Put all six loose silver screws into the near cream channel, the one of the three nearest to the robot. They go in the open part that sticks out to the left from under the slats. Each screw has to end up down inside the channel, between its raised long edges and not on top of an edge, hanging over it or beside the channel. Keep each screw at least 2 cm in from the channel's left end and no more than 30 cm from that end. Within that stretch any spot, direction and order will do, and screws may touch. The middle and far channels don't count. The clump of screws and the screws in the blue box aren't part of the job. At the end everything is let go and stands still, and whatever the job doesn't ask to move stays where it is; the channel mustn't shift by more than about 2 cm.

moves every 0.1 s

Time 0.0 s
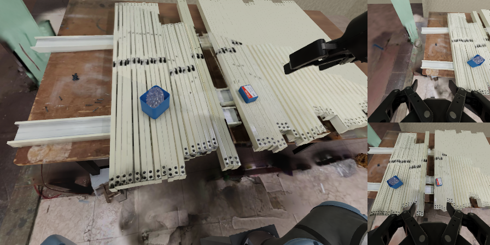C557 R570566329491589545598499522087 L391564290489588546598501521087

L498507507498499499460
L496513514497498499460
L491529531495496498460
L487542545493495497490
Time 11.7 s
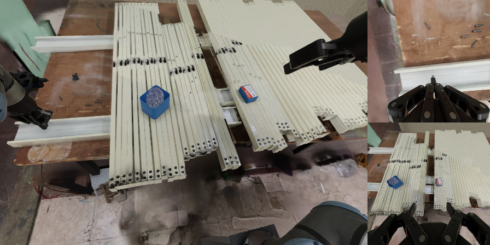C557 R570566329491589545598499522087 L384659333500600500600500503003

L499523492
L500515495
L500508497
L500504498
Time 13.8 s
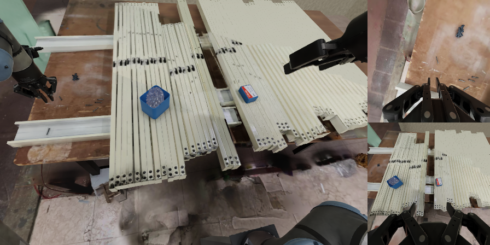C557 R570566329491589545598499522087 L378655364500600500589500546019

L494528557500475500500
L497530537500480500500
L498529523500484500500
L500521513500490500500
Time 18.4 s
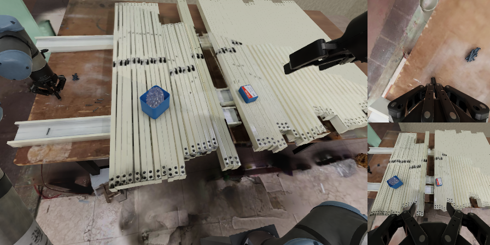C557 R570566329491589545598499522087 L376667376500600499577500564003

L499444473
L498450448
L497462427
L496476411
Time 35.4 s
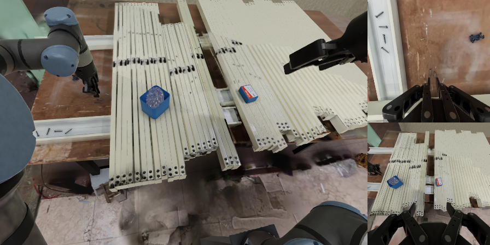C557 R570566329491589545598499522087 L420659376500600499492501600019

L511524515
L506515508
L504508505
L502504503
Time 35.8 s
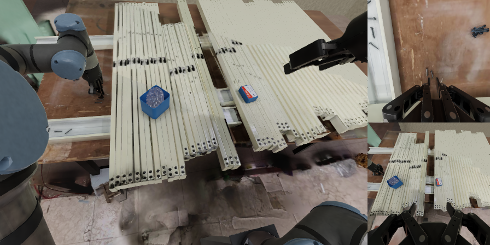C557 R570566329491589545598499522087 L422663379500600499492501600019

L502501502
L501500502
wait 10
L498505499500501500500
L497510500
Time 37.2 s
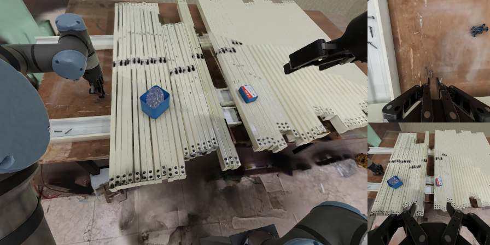C557 R570566329491589545598499522087 L422663379500600500492500600019

L496514500
L495516500501502500500
L495514499
L496512499
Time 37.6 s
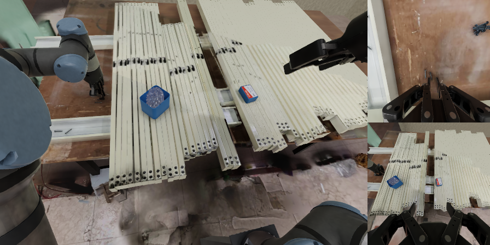C557 R570566329491589545598499522087 L422667379500600500493500600019

L497508499
L498506499
L498504499
L499502499
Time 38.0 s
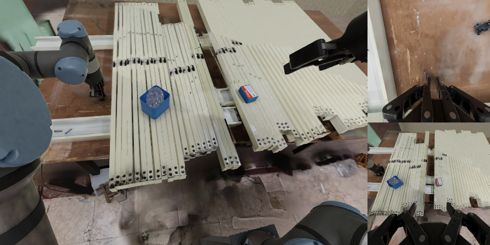C557 R570566329491589545598499522087 L422668379500600501494499600019

L499502499
hold
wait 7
L499499500500500500494
L500499500500500500494
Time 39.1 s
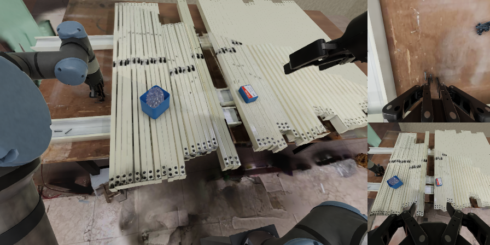C557 R570566329491589545598499522087 L421669379500600500494500600019

L500498500500501500480
L500499500500501500480
L500498500500500500486
L500498500500499500486
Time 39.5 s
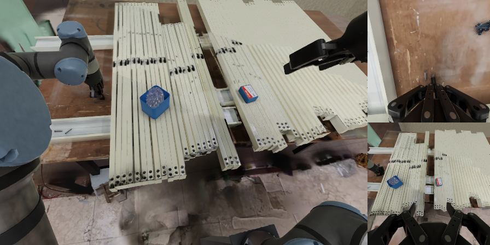C557 R570566329491589545598499522087 L421669379500600500494500600003

L500488500
L500479499
L500461488
L500446478
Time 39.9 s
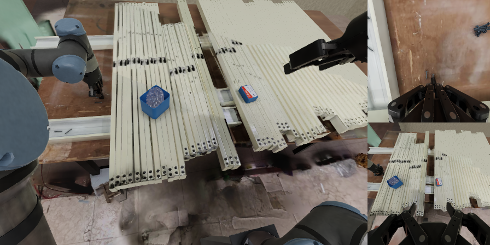C557 R570566329491589545598499522087 L421665378500600500494500600003

L500450454
L501461433
L501475417
L501485408
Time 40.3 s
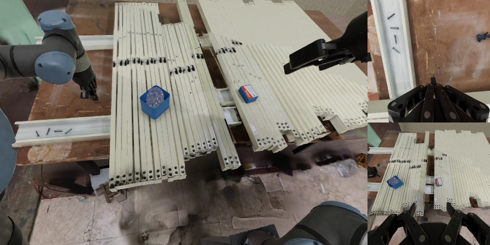C557 R570566329491589545598499522087 L421655364500600500493500600003

L501498410
L500507415
L500519433499500500497
L500528449
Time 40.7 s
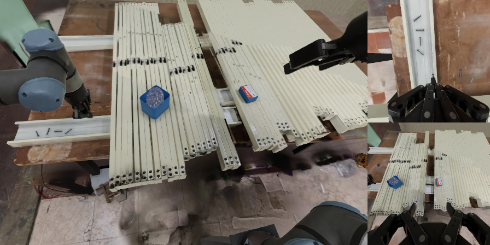C557 R570566329491589545598499522087 L421656344501600500493500600003

L500529468
L500527481
L500519490
L500512495
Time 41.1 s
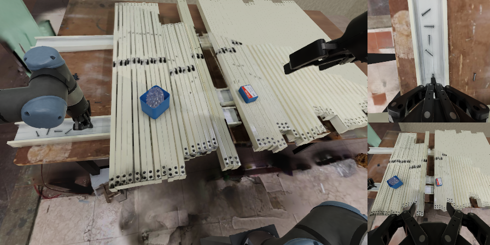C557 R570566329491589545598499522087 L421662338501600499493501600003

L500507498
L500503499
hold
hold
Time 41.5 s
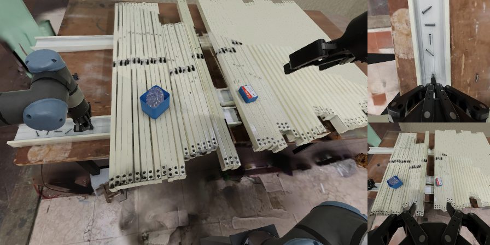C557 R570566329491589545598499522087 L421664338501600499493501600003

hold
hold
L500500500500500501517
L500501500500500501517
L500491502501500501517
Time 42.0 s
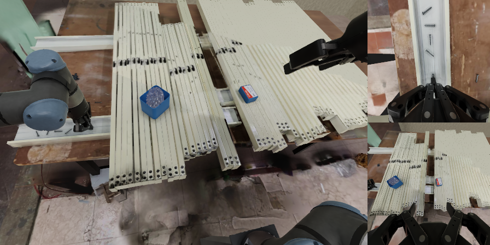C557 R570566329491589545598499522087 L421664337500600499493501600008

L501481503501500500517
L500469521501500500505
L499460538
L498466561
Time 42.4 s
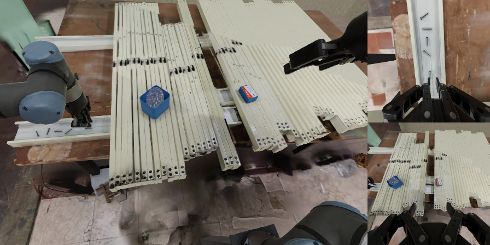C557 R570566329491589545598499522087 L421658341500600500493500600019

L498475578
L497489586
L497499590
L498514576
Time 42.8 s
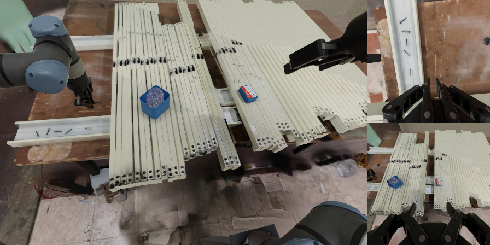C557 R570566329491589545598499522087 L419654361500600500493500600019

L499526561
L500530541
L500530525
L501521514
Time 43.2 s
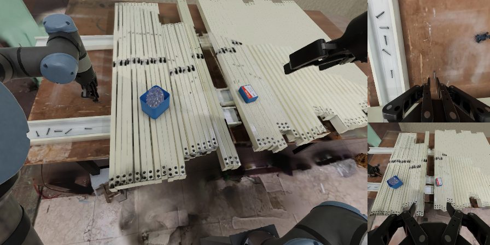C557 R570566329491589545598499522087 L419661372500600500493500600019

L501513508
L501507504
L502503503
L502501502
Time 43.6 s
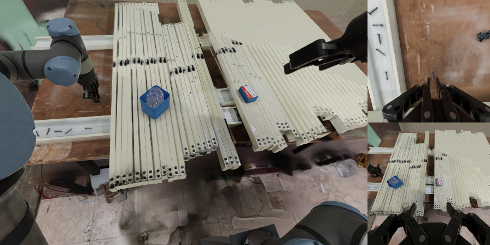C557 R570566329491589545598499522087 L419664373500600500493500600019

L502500502
L502499502
L502499502
L501499501
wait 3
L500504500
L499509500
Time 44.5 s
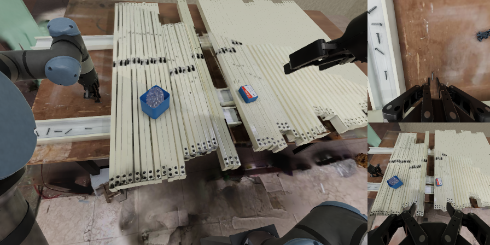C557 R570566329491589545598499522087 L419664374500600500493500600019

L499513500500501500500
L499516499
L499514499
L499512499
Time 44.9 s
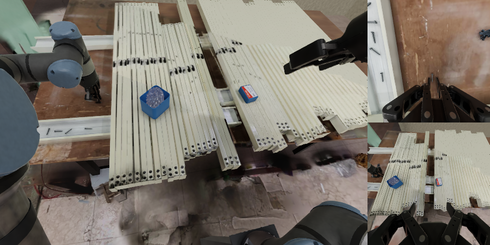C557 R570566329491589545598499522087 L419666374500600500494500600019

L499508499
L499506499
L499504499
L499503498
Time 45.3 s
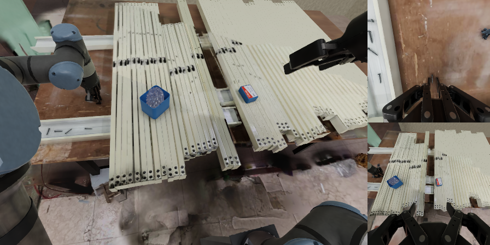C557 R570566329491589545598499522087 L419668374500600500494500600019

L499502498
hold
hold
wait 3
L500498500500500500494
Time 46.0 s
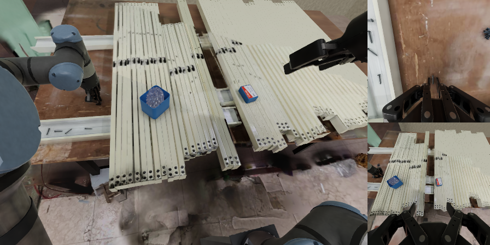C557 R570566329491589545598499522087 L419669373500600500494500600019

L500498501500501500494
L500498501500501500480
L500498501500501500480
L500498501500500500486
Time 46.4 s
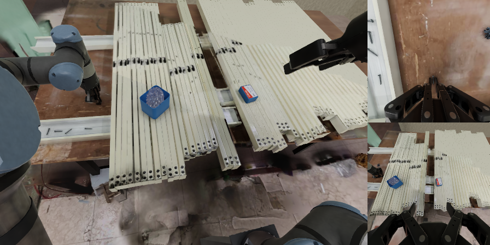C557 R570566329491589545598499522087 L419669373500600500495500600008

L500497501500500500486
L500489501
L500480500
L498463490
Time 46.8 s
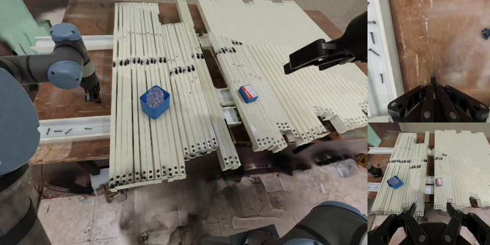C557 R570566329491589545598499522087 L419667373500600500495500600003

L496449480
L491453458
L488462438
L485475423
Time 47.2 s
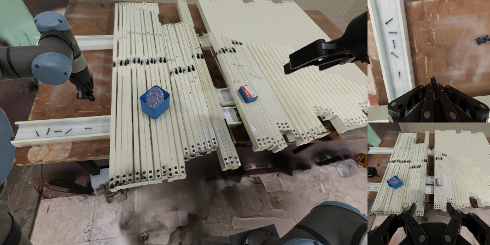C557 R570566329491589545598499522087 L417656365500600500495500600003

L483486414
L484499417
L485510422
L489522439
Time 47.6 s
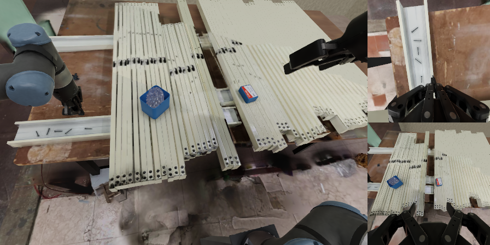C557 R570566329491589545598499522087 L413654345500600500495500600003

L492530455
L495530471
L497528483
L498520491
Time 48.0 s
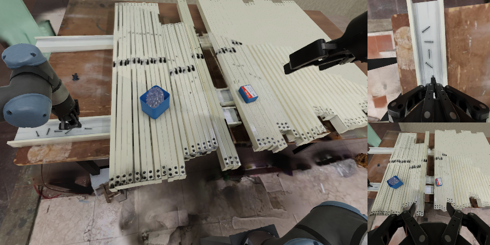C557 R570566329491589545598499522087 L411661337500600500495500600003

L499514495
L500508497
L500504498
L500502499
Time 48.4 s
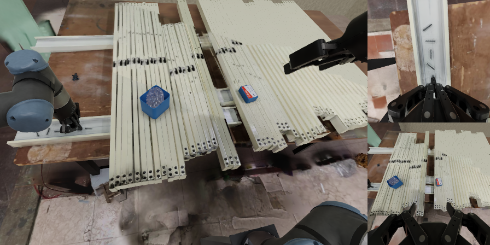C557 R570566329491589545598499522087 L411663336500600500495500600003

hold
hold
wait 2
L500500500500500500516
L500501500500500500516
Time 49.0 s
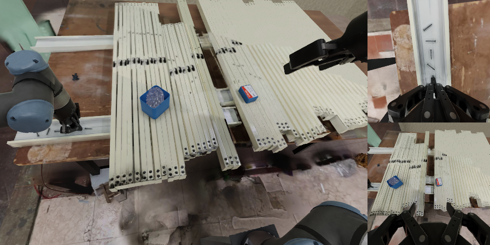C557 R570566329491589545598499522087 L411664336500600500495500600003

L500492500500500500516
L500483500500500500516
L500464500500500500505
L500447502
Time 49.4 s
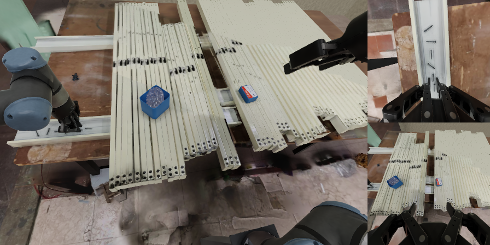C557 R570566329491589545598499522087 L411660335500600499495501600019

L500437501
L500431501
L500439501
L500449501
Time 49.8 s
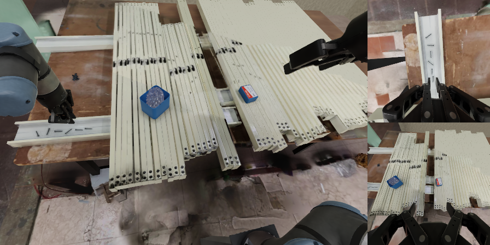C557 R570566329491589545598499522087 L411646336500600499495501600019

L500465501
L500478501
L500487501
L500493501
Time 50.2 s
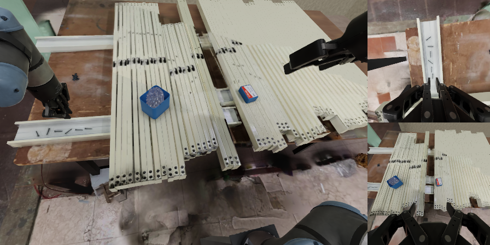C557 R570566329491589545598499522087 L411639336500600500495500600019

L500496500
hold
hold
hold
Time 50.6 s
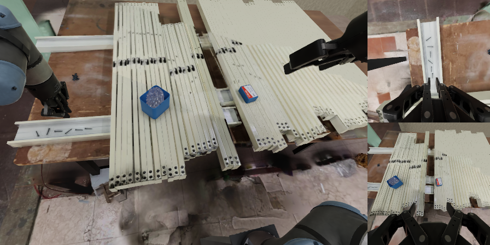C557 R570566329491589545598499522087 L411638336500600500495500600019

L501502500
L500502500
L500502500
L501502500
L501502500
L501502500
L501502500
L501502500
L501502500
L500502500
L500502499
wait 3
